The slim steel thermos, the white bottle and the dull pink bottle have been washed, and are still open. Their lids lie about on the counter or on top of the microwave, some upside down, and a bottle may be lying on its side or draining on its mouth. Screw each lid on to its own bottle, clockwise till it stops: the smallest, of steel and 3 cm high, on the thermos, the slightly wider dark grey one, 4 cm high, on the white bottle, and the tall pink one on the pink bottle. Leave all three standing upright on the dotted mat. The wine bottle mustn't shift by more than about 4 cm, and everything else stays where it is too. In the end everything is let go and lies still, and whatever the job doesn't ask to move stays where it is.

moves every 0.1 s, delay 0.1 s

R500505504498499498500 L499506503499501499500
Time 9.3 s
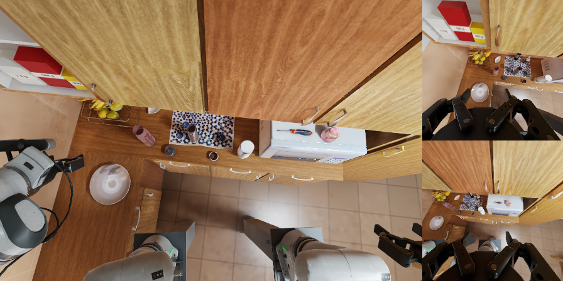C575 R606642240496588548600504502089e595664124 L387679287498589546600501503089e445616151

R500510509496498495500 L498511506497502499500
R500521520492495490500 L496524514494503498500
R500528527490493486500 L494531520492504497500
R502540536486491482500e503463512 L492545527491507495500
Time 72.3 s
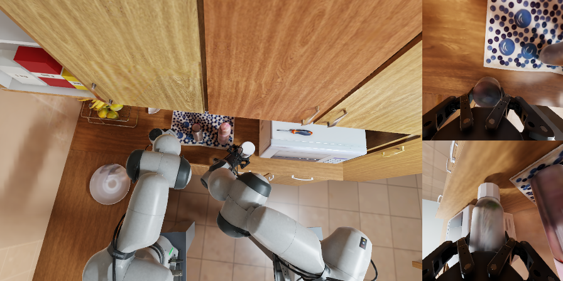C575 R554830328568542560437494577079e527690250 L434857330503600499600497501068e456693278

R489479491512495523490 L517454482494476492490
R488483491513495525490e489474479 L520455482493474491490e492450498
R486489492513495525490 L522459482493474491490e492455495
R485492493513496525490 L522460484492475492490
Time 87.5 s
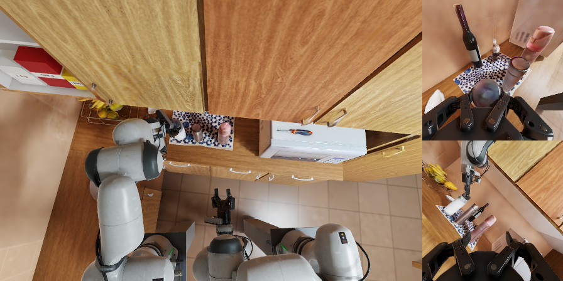C575 R515806272494488599566425495089e513695199 L451816363555573541561500420067e436669279

L498504500
L498504500
L498504499
L498504499
L498504499
L498504499
L498504499
L498504499
L498504499500500501523
L498504499500500501523
L496502498500500501523
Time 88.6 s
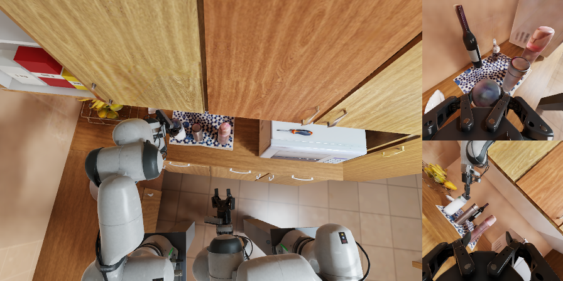C575 R515806272494488599566425495089e513695199 L451816363555573541561500420067e436669279

L496497498500500501515
L491487494500500500506
L487480489
L481473483
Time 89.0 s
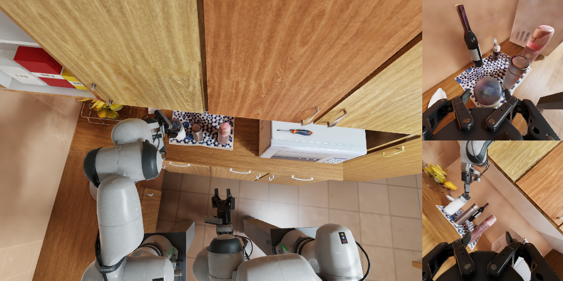C575 R515806272494488599566425495089e513695199 L448815361554574541561500421089e435666279

L479469481
L481471481
L484474484
L490483489
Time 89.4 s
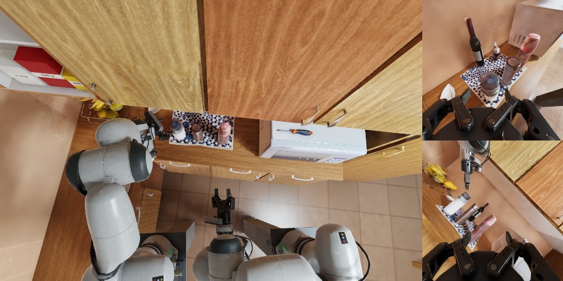C575 R515806272494488599566425495089e513695199 L440803355554573542561500421089e432654275

L494489492
L498496495
L499498497
hold
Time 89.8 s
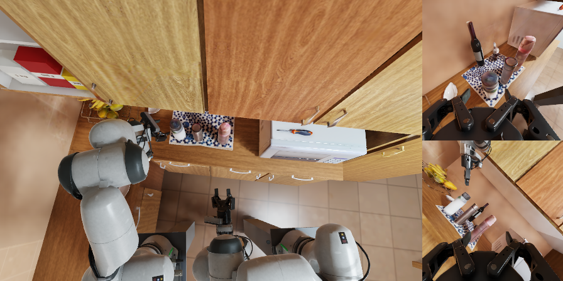C575 R515806272494488599566425495089e513695199 L437799353554573541561500421089e431650273

hold
hold
hold
hold
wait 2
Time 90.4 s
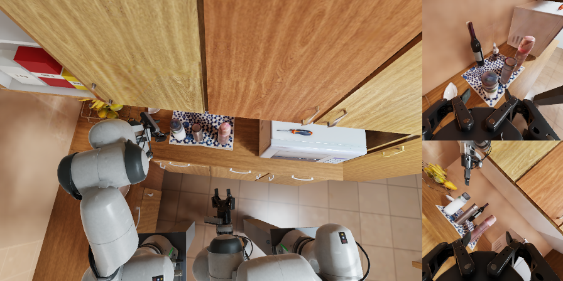C575 R515806272494488599566425495089e513695199 L437799352554573541561500420089e431650273

hold
hold
hold
hold
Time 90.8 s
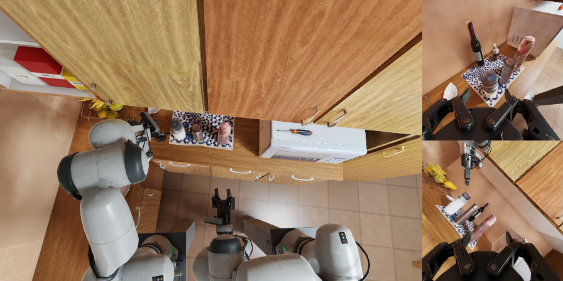C575 R515806272494488599566425495089e513695199 L437799352554573541560500420089e431650273

hold
hold
hold
hold
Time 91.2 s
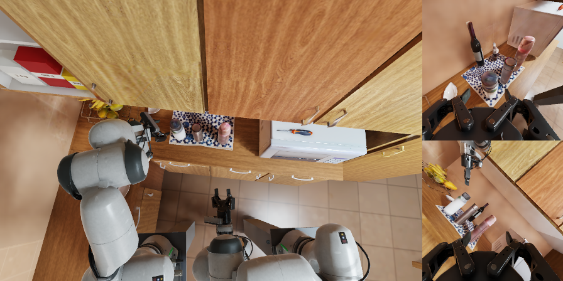C575 R515806272494488599566425495089e513695199 L437799352554573541560500420089e431650273

hold
hold
hold
hold
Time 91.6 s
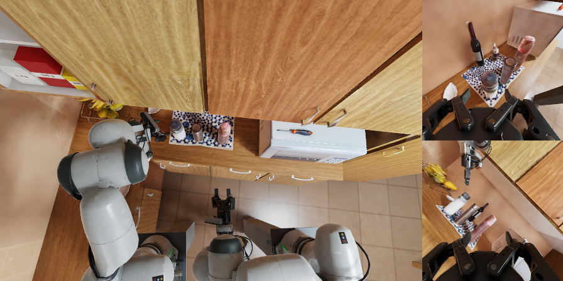C575 R515806272494488599566425495089e513695199 L437799352554573541560500420089e431650273

done
